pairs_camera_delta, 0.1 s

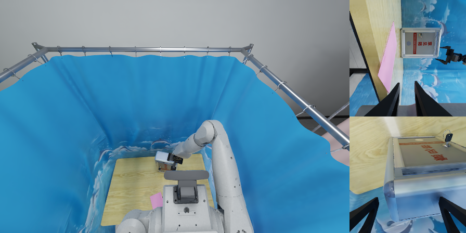R -3 399 1208, -14 50 86, -96 -28 1, 90. L -150 897 1055, 3 -72 69, 3 -69 -72, 22. Camera 1440, 3 -69 -72

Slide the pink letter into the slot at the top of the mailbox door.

R: position x=+0 y=+6 z=-2 rotation rx=-1.1 ry=+0.0 rz=-0.4 grip=-1 | L: position x=-3 y=+8 z=+11 rotation rx=+0.0 ry=-0.1 rz=+0.4 grip=+1
